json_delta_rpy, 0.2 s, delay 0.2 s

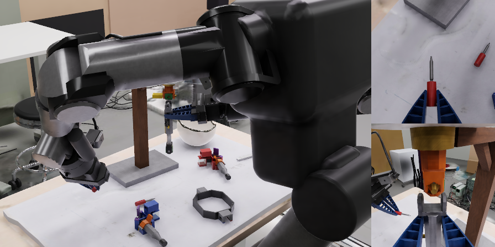R 387 -2 239, 72 67 -15, 68 -73 0, 22. L 431 230 85, 33 -52 -79, -84 -54 0, 12. Camera -554 884 768, 65 -65 -40, -71 -70 0

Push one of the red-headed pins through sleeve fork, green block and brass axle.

{"right": {"grip": 0.00}, "left": {"position": {"x": -2.7, "y": -7.5, "z": 5.9}, "rotation": {"roll": -1.7, "pitch": 1.4, "yaw": 0.6}, "grip": 0.00}}
